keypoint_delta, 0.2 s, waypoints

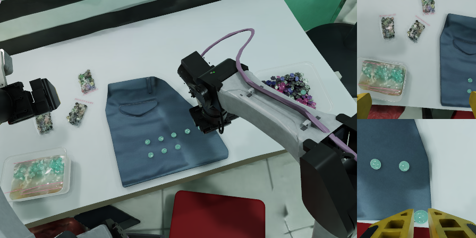R 10 633 306, -6 99 15, 93 0 38, 13. L -359 421 259, -16 88 44, 95 1 32, 94. Camera 725, -11 88 45, 99 12 0

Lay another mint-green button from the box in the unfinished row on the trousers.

R462504485500498507490498505 L500500500500500500500500499
